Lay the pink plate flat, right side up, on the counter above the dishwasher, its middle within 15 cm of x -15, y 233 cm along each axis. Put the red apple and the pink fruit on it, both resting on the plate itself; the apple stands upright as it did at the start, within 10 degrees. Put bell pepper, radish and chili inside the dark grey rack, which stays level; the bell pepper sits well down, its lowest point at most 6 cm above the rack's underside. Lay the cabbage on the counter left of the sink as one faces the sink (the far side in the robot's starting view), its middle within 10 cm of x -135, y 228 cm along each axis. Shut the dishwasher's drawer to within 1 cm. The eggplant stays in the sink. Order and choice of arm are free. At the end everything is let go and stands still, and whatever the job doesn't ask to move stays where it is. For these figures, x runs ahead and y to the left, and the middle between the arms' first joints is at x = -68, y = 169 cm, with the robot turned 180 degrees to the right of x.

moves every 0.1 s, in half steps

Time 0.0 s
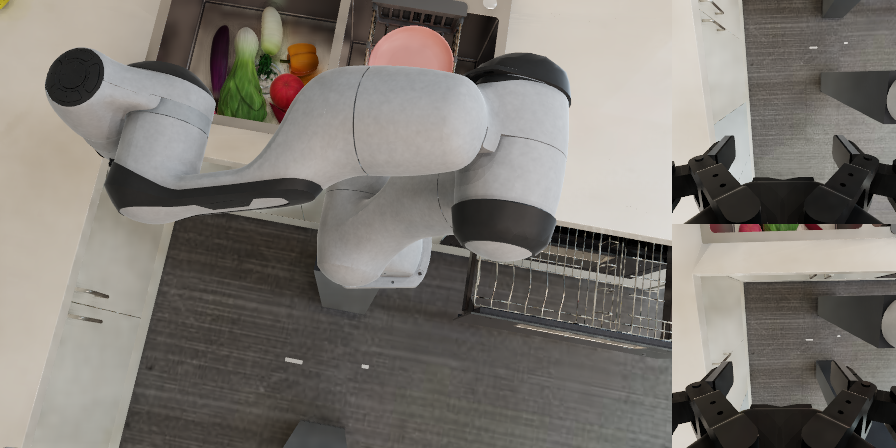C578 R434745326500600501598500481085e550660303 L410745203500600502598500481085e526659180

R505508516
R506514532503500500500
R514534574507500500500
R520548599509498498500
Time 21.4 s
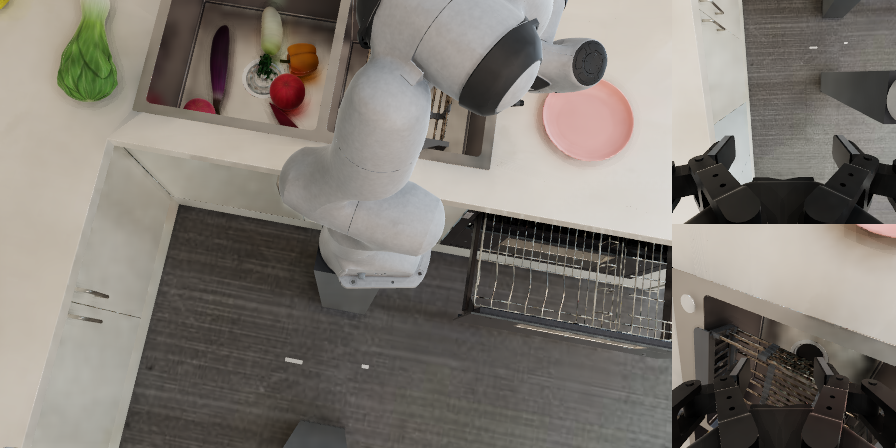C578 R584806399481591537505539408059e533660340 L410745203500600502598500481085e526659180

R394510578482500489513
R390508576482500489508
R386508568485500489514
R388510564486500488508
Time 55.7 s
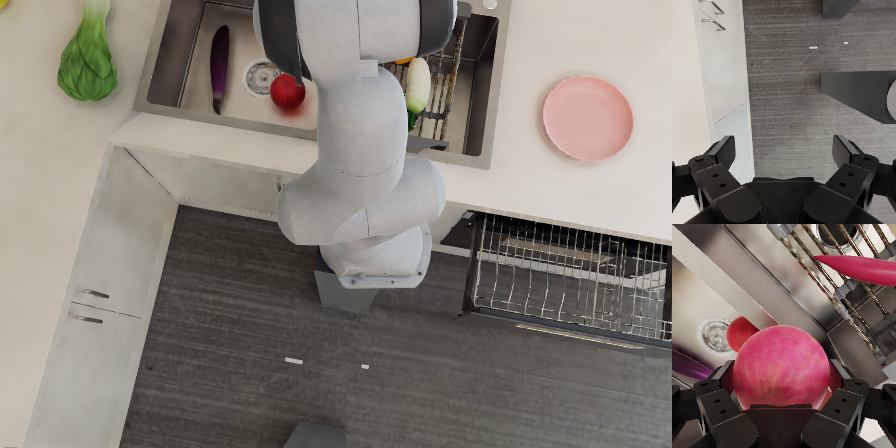C578 R505811407483598489557500418077e510659343 L410745203500600502598500481085e526659180

R636482490499510496490
R637484484502510493490
R636484482502510493490
R633484479504510495490
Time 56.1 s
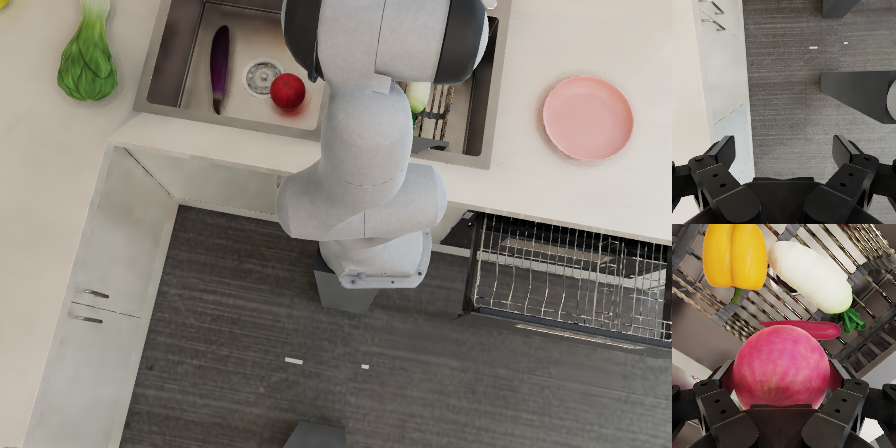C578 R533808404486599492549500413077e518657339 L410745203500600502598500481085e526659180

R635486478504512495490
R637488474506512495490
R635490475508510494490
R636492472510512493490
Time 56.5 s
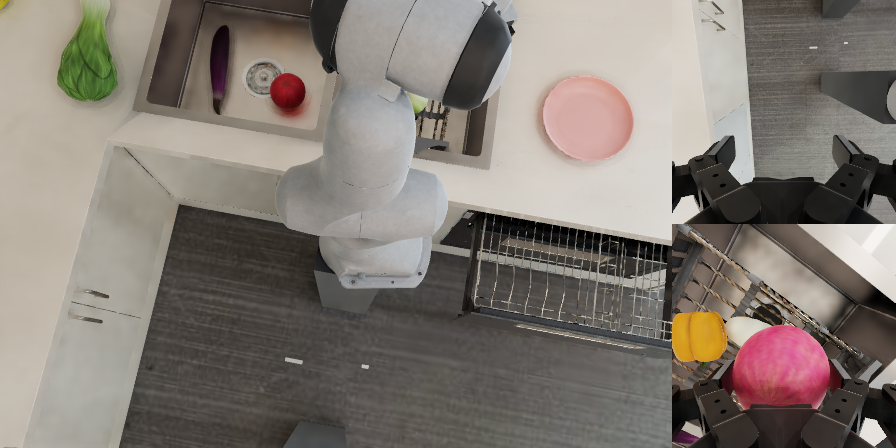C578 R562805398489599498540503408077e524657336 L410745203500600502598500481085e526659180

R634494474510512493490
R634496474508512494490
R636498472509512496490
R636498472511512495490
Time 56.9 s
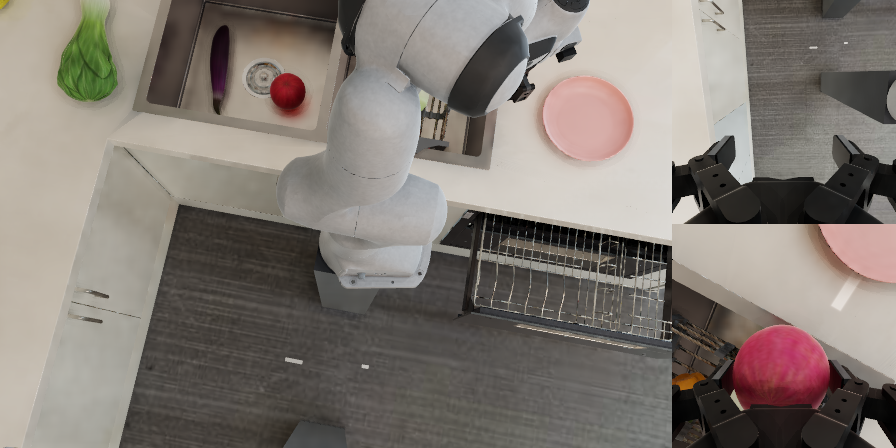C578 R591803392494600506530508405077e531659338 L410745203500600502598500481085e526659180

R635498471511512495490
R634498474509510496490
R635500475510510497490
R638504478509512498490
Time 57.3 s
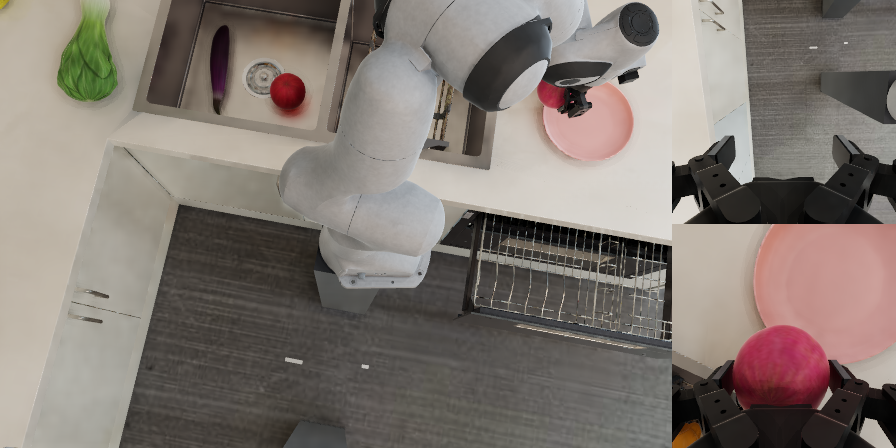C578 R619802385498599514521514403077e540664343 L410745203500600502598500481085e526659180

R636506480509512498490
R629512483508510497490
R623514482509510498490
R585516487504506499490
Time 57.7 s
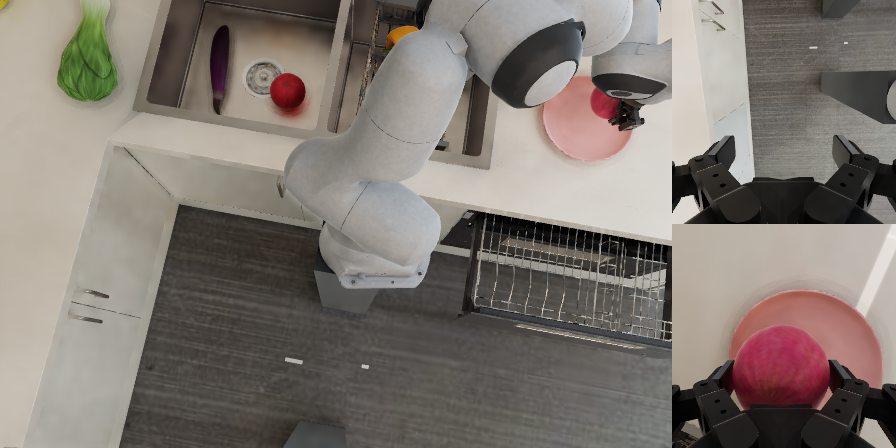C578 R645804381501598520513519403077e552672348 L410745203500600502598500481085e526659180

R554514495503502500490
R518510504
R506506501
R502504496
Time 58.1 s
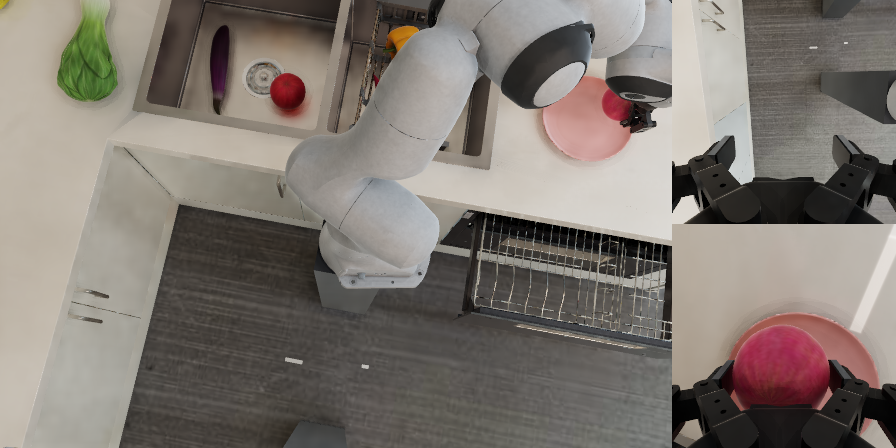C578 R649805381501598521513520403077e556675349 L410745203500600502598500481085e526659180

hold
hold
hold
R502514499
R500526500
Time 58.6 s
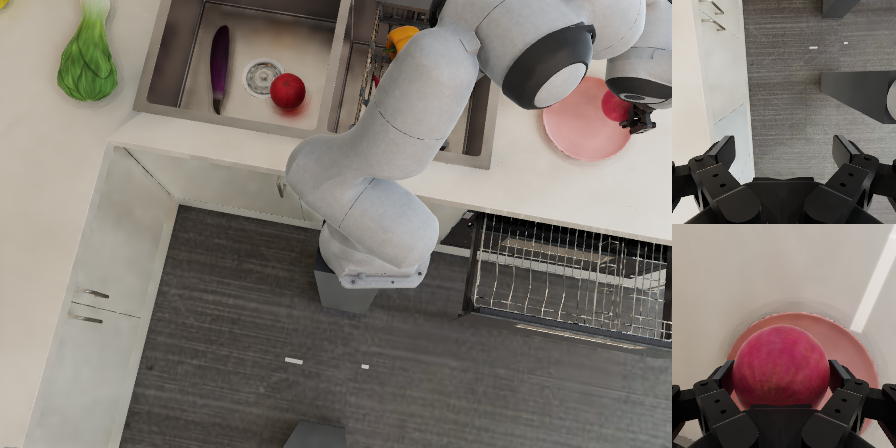C578 R649806380501598521513520403077e556676349 L410745203500600502598500481085e526659180

R504544502
R505552504
R504542502
R503528500
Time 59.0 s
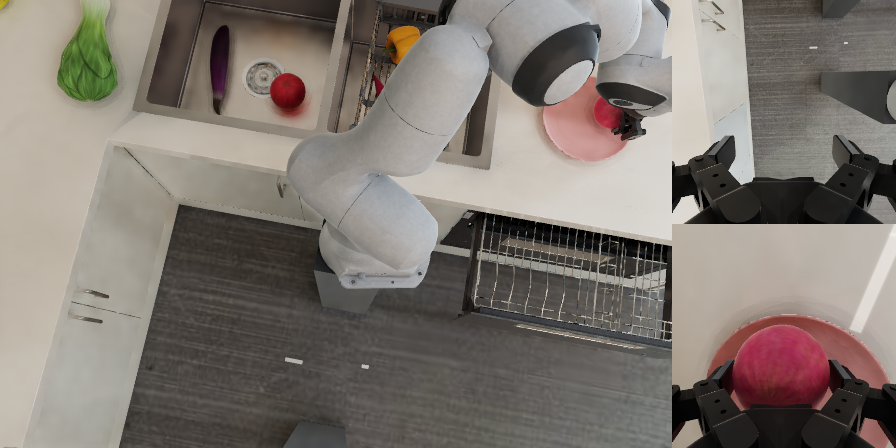C578 R649816381501598520513520403077e560681352 L410745203500600502598500481085e526659180

R503514500
R503512500
R503508500
hold
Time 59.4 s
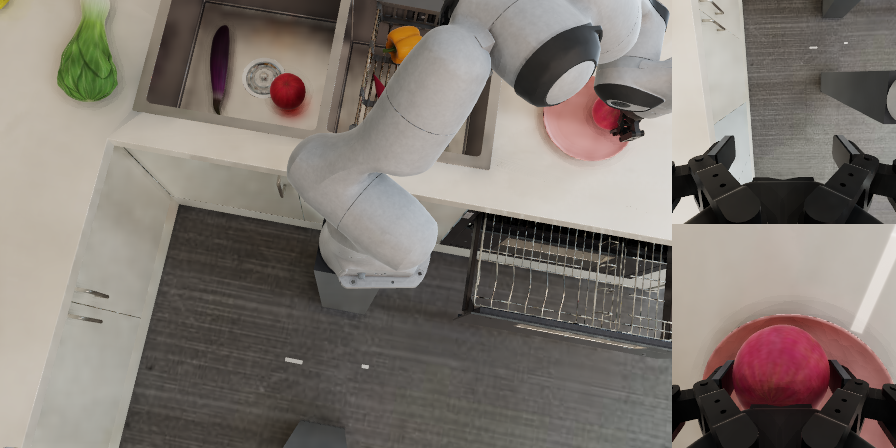C578 R649817381501598521513520403077e561682352 L410745203500600502598500481085e526659180

R503502500500500500514
R502502499500502500508
R502502499500502500508
hold
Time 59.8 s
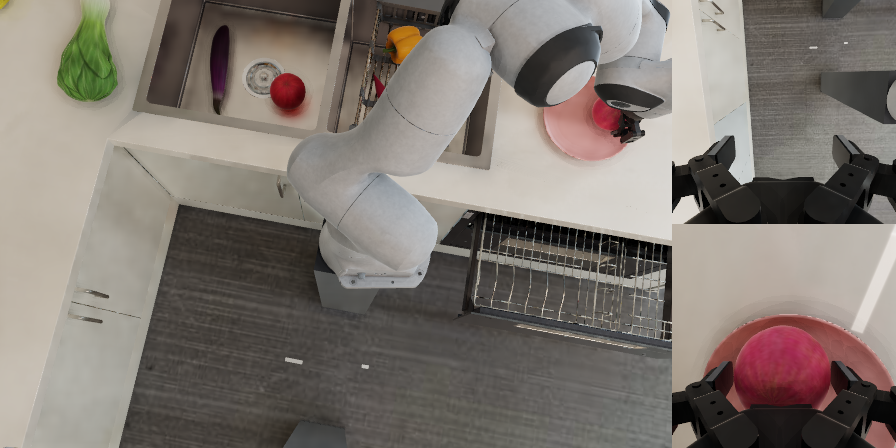C578 R649817381501598521512521403085e561682352 L410745203500600502598500481085e526659180

hold
hold
R500486497
R500468493
R493438488
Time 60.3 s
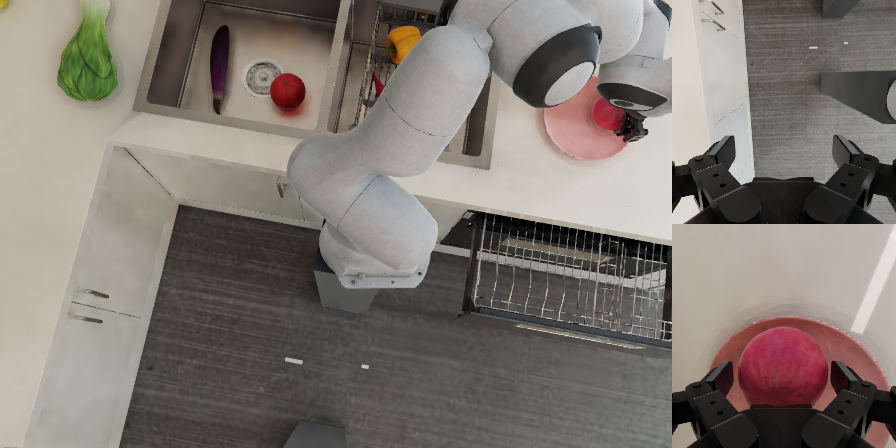C578 R650813380501598521512521403085e559679351 L410745203500600502598500481085e526659180

R485420483498498501500
R444440499496492498500
R407470516493486498500
R372504532489484495500
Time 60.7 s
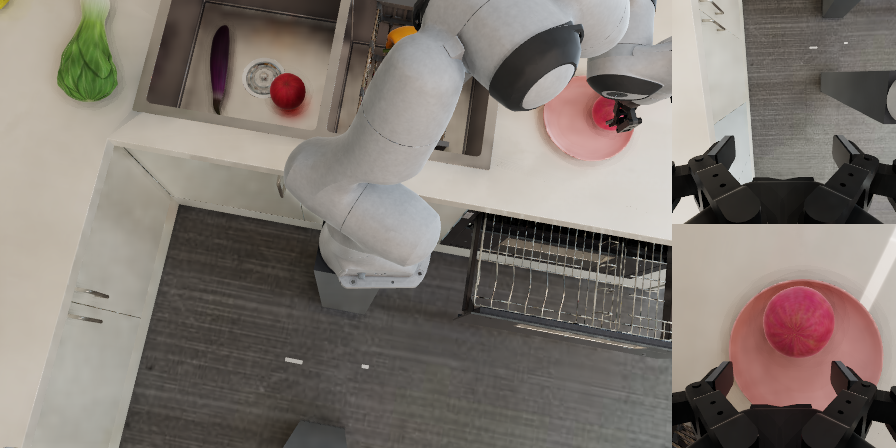C578 R637803382501598518520518404085e549669346 L410745203500600502598500481085e526659180

R370512536489484495500
R372514535489484495500
R373514533489482498500
R370512536489482498500
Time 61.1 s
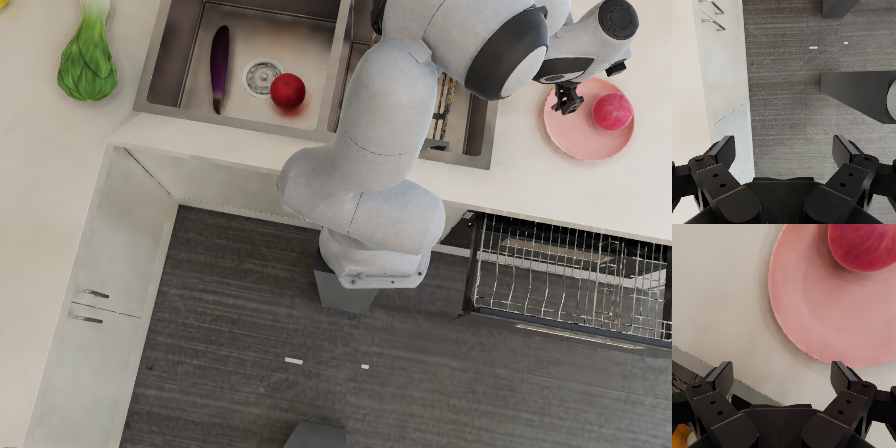C578 R609807390500599511533510406085e537664346 L410745203500600502598500481085e526659180

R370510536490484497500
R372510535490484497500
R370510533490482497500
R376508534490482497500
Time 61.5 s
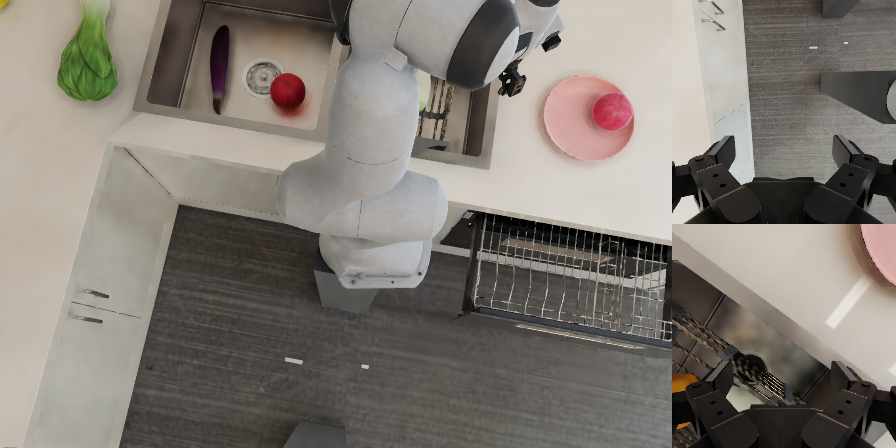C578 R581809399501600504546503411085e527661345 L410745203500600502598500481085e526659180

R372506532490482497500
R371508530492482499500
R372508532493484498500
R372508529494484499500
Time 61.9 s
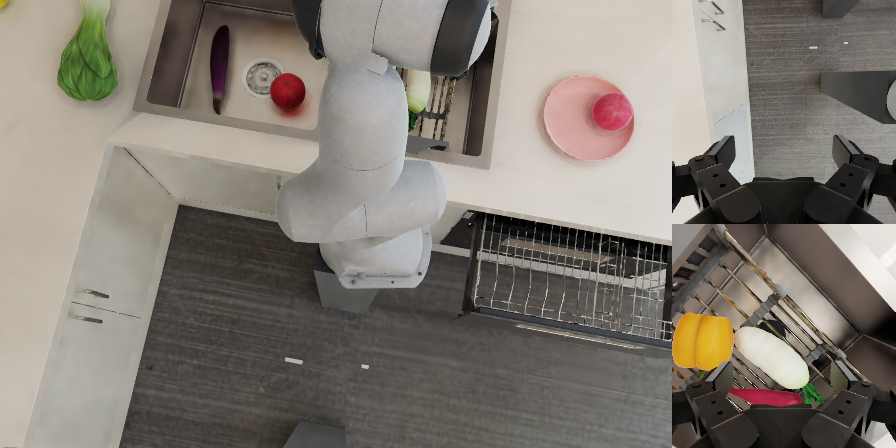C578 R554811406502600498557498418085e518660345 L410745203500600502598500481085e526659180

R371508527494482499500
R369508521496482498500
R369508521498484497500
R366510516499484498500
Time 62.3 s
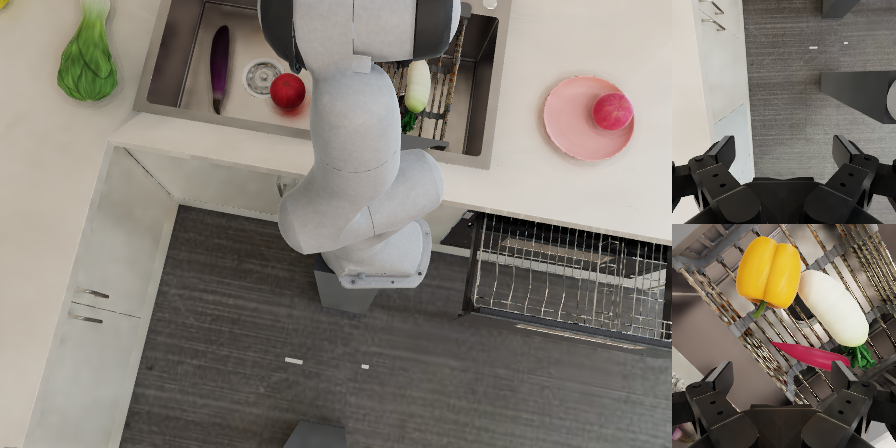C578 R525813411503600496568495427085e509660346 L410745203500600502598500481085e526659180

R370512516500482497500
R372516512502482496500
R369520511502482496500
R370534506503480498500
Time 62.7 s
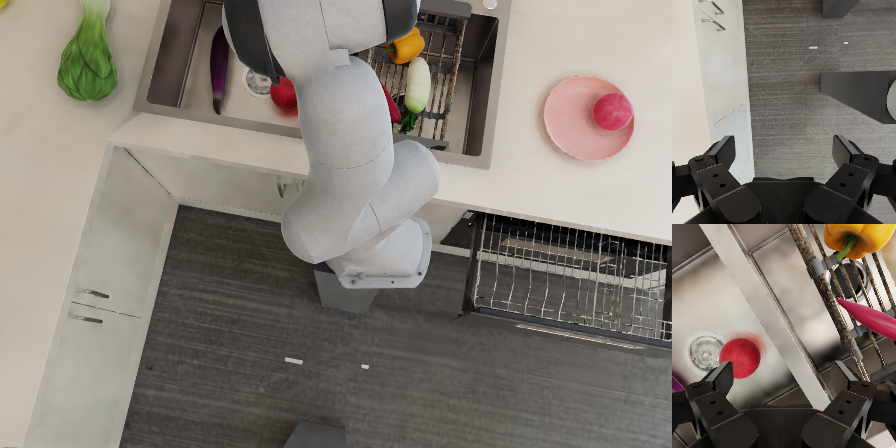C578 R497816413505600498578495438085e498663348 L410745203500600502598500481085e526659180

R374542508505480496500
R392570502507478500500
R406590500507476500500
R449612495507480502500
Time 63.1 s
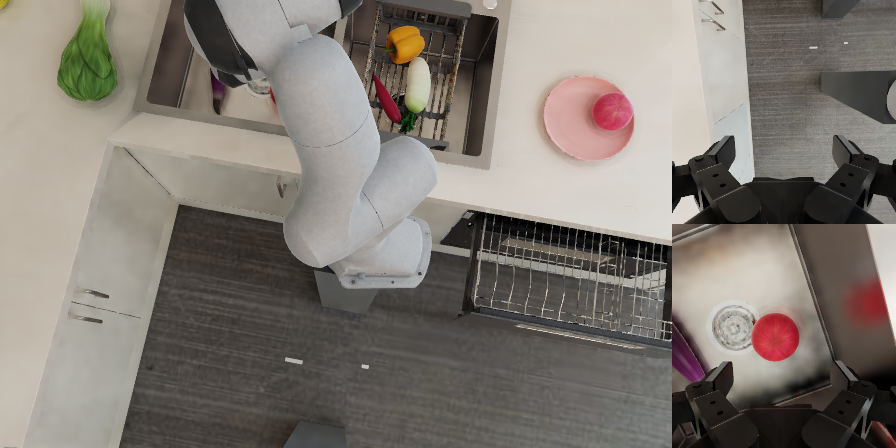C578 R475832413506600504587497452085e485673357 L410745203500600502598500481085e526659180

R476614495508482504500
R498582497506486505500
R504550499504492502500
R498512501
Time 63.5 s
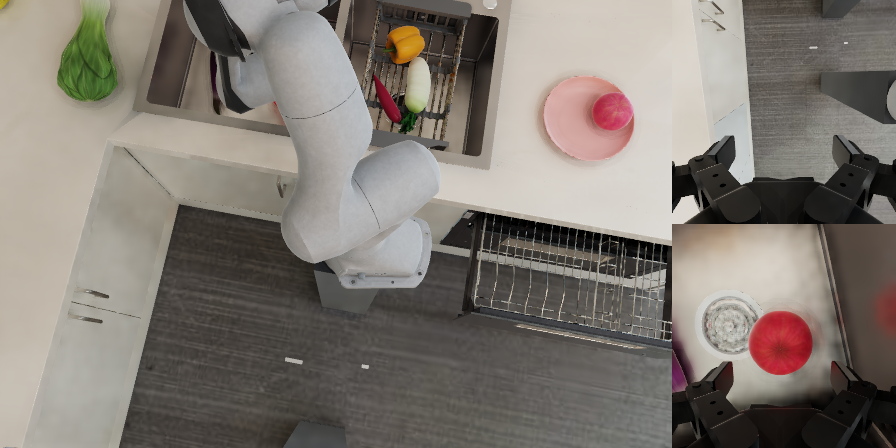C578 R474847412503600508591500459085e482686368 L410745203500600502598500481085e526659180

hold
hold
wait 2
R504516502
R504532505
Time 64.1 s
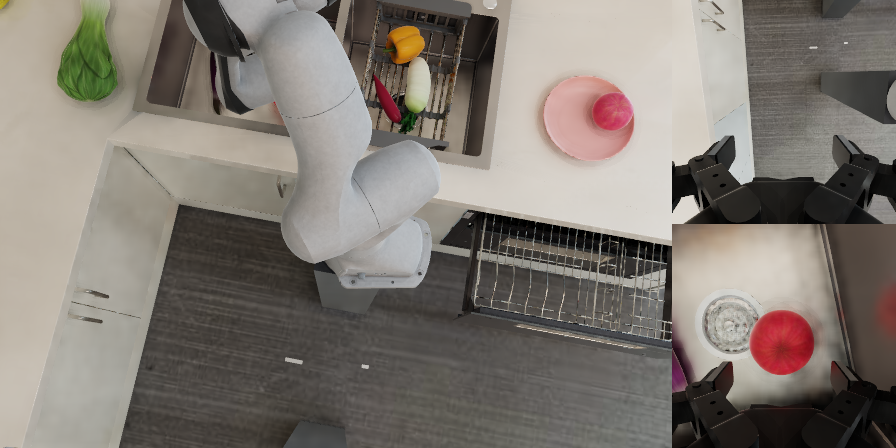C578 R474849412504600508591500459085e481688369 L410745203500600502598500481085e526659180

R503564508
R500582510
R500570510
R499546508
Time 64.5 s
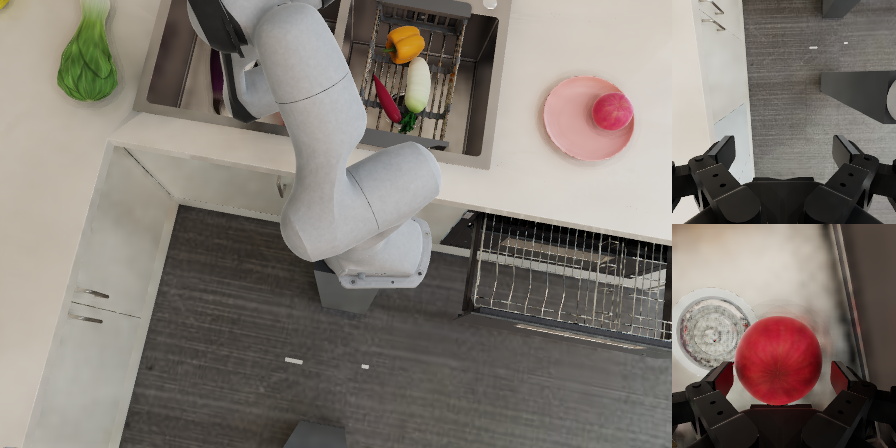C578 R475863413504600508591500459085e479700376 L410745203500600502598500481085e526659180

R496522505
R497520502
R498516501
R498506501
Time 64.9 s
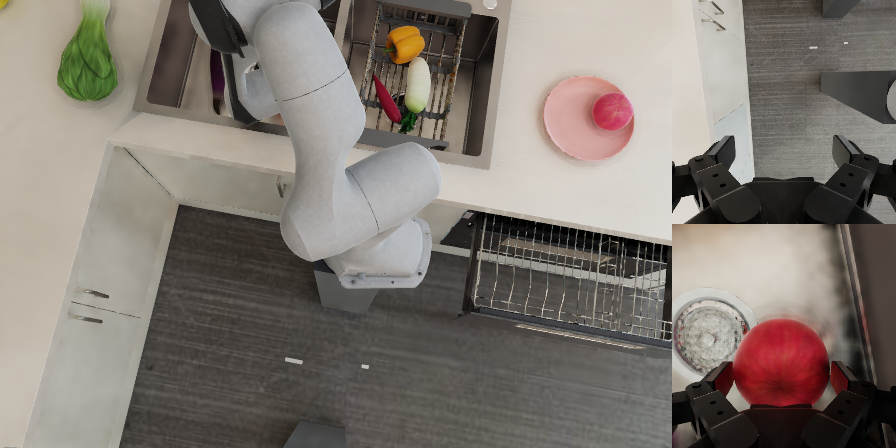C578 R474866414504600508591500459085e479703378 L410745203500600502598500481085e526659180

R498500501500500500492
R500500500500500500492
R500500500500500500460
R500502500498500501460
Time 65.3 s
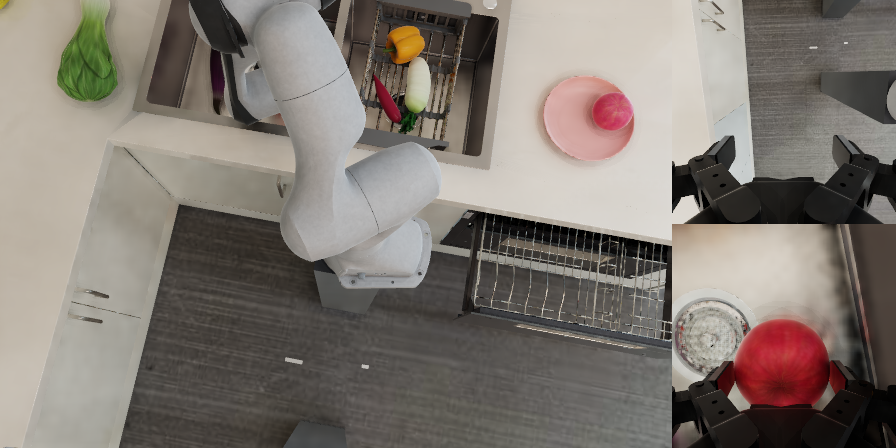C578 R474866414504600508591500459082e479703377 L410745203500600502598500481085e526659180

R500490500498500501460
R500478500
R499450498
R498432497
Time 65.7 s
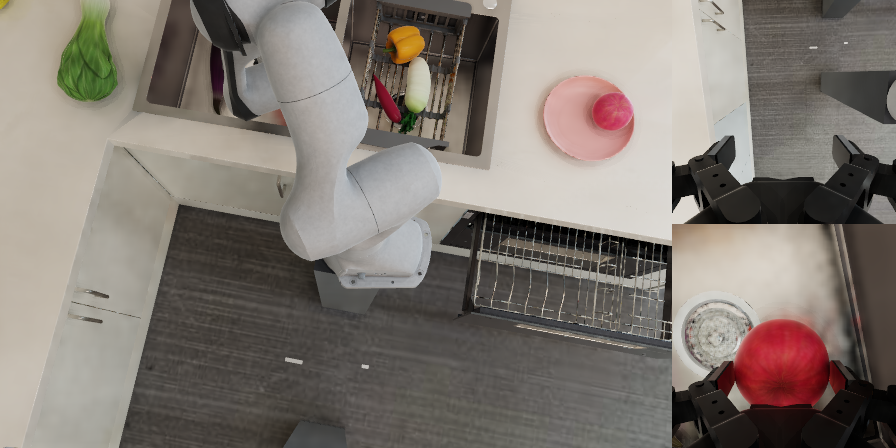C578 R474859414503600508591501459082e481697375 L410745203500600502598500481085e526659180

R500416497
R502414499
R502436496
R502460496
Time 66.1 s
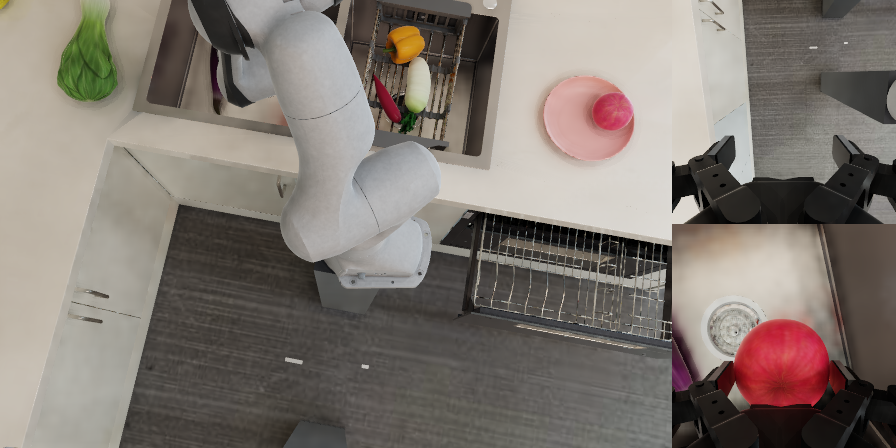C578 R474844414503600508591501459082e484684368 L410745203500600502598500481085e526659180

R502488496
R502498499
hold
hold
R500484503
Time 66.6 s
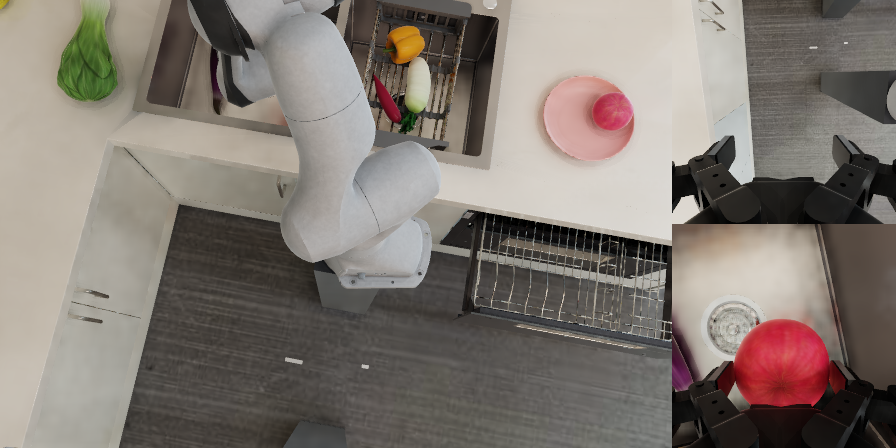C578 R474843414503600507591500459082e484682366 L410745203500600502598500481085e526659180

R500466503499504498490
R508424501496510498490
R516394501494512499490
R540378498493514500490
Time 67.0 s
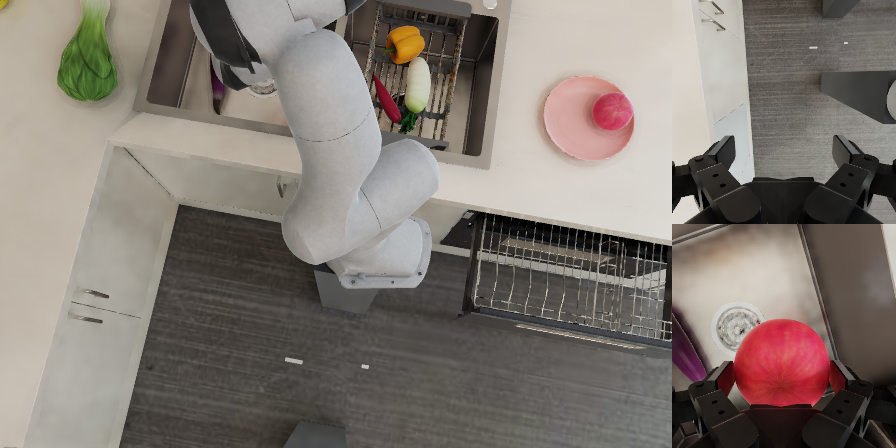C578 R477827415504600505588499452082e489671356 L410745203500600502598500481085e526659180

R562382497493518500490
R590406491491520502490
R602422490491520502490
R619448487490520500490
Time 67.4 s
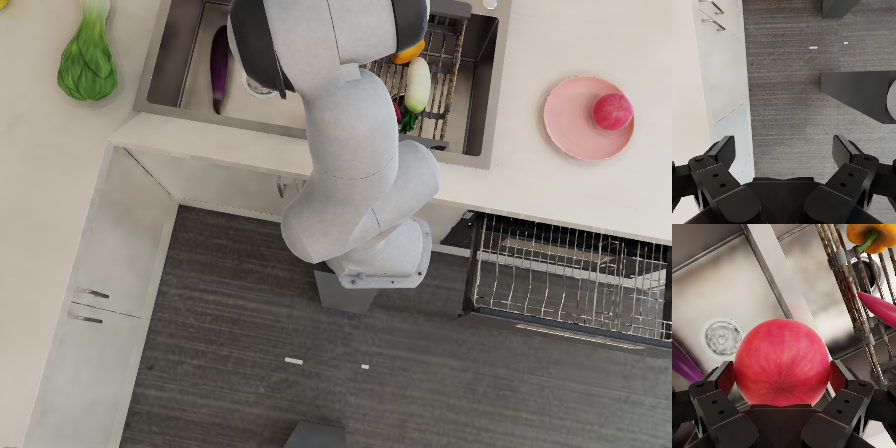C578 R496808413503600498579497439082e503659341 L410745203500600502598500481085e526659180

R627462487492518499490
R629480483493518500490
R627488481494518499490
R628494478496518498490
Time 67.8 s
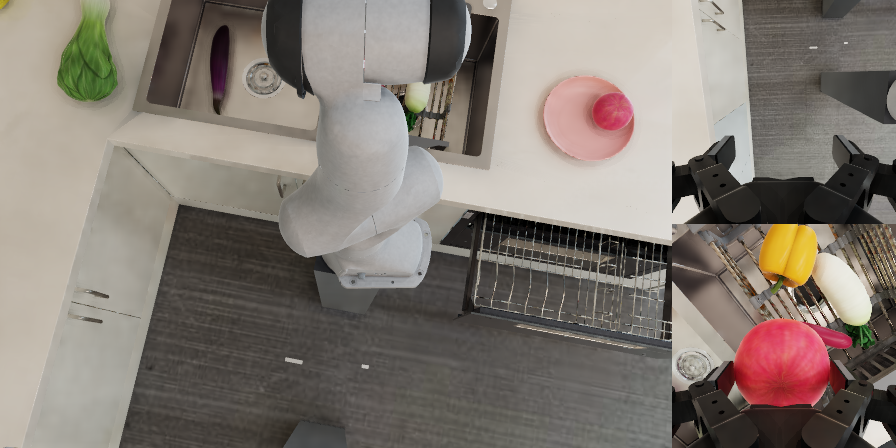C578 R523804410503600493569493428082e513656336 L410745203500600502598500481085e526659180

R627494477499518498490
R628494471499516498490
R627494467499516498490
R624494466500518497490
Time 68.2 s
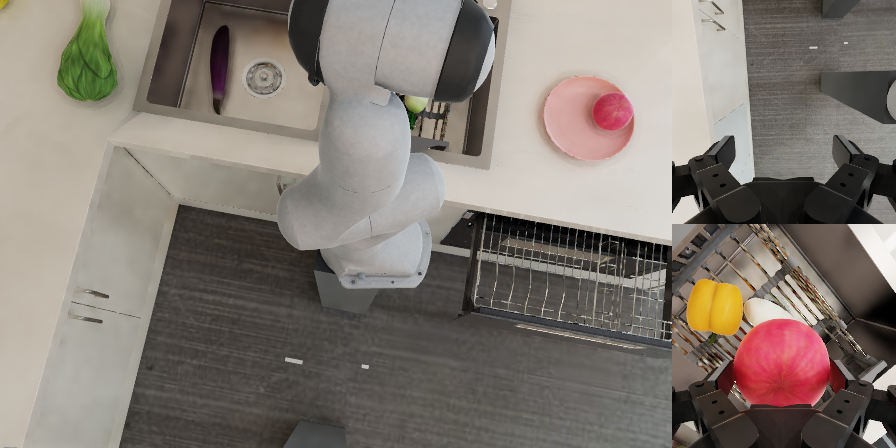C578 R550803403503600492558491419082e519656335 L410745203500600502598500481085e526659180

R624492466503518498490
R627494464505516496490
R628496461505516496490
R623498462505518496490
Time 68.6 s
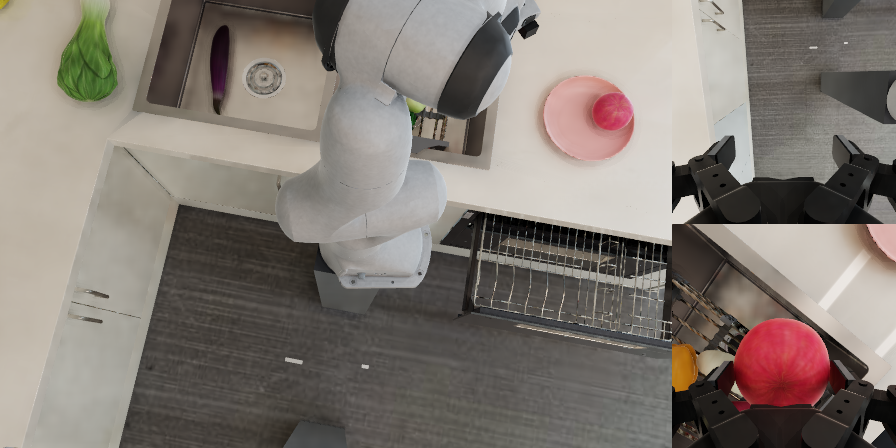C578 R577802394505600495546493411082e524656335 L410745203500600502598500481085e526659180

R623496462505518496490
R625496461505518496490
R626496459506518498490
R625498461508516497490
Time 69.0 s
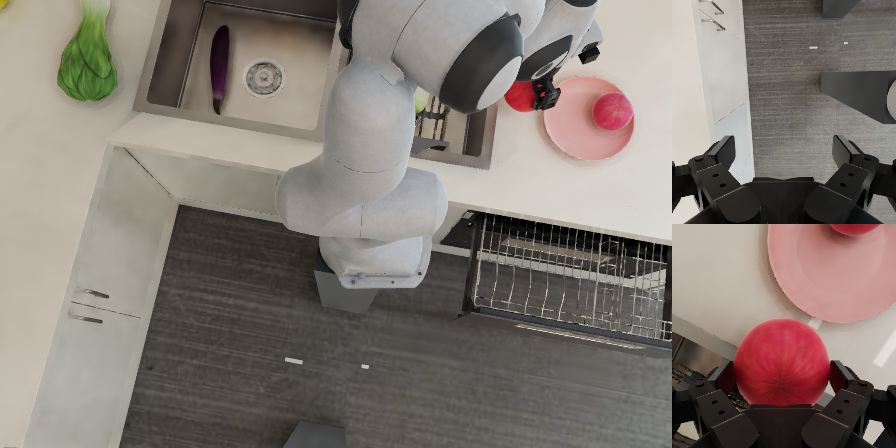C578 R604801385507600498532496405082e530659340 L410745203500600502598500481085e526659180

R623500462506516498490
R614502466506516498490
R608504471506516498490
R571504482504510499490
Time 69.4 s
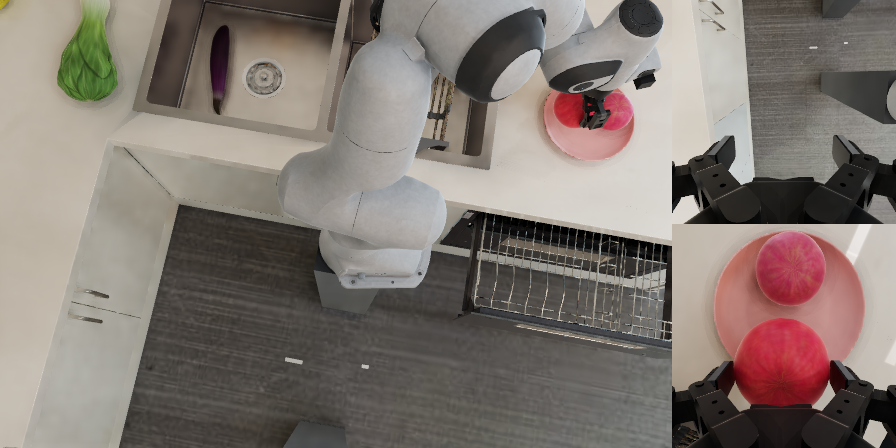C578 R627801377509600501520499402082e538664346 L410745203500600502598500481085e526659180

R545504490503506500490
R514502502
R507500502
hold
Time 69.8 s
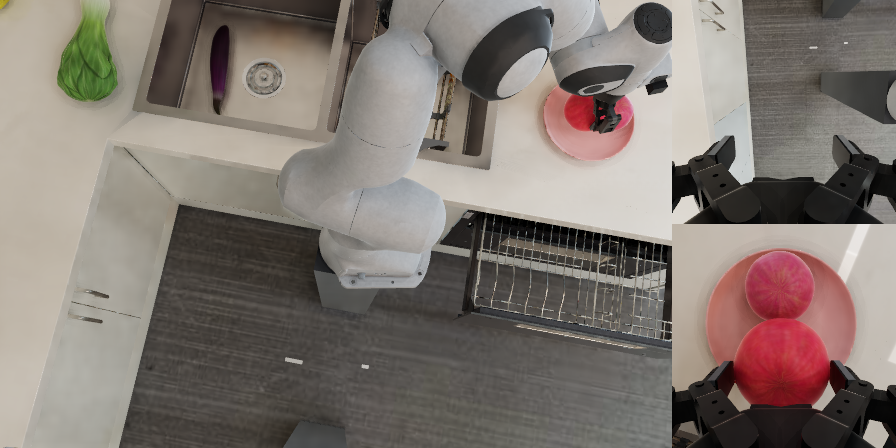C578 R630801376509600502518500402082e540666347 L410745203500600502598500481085e526659180

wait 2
R496510501500498503490
R493522500499498506490
R492540499499500506490
R496548501499500506490
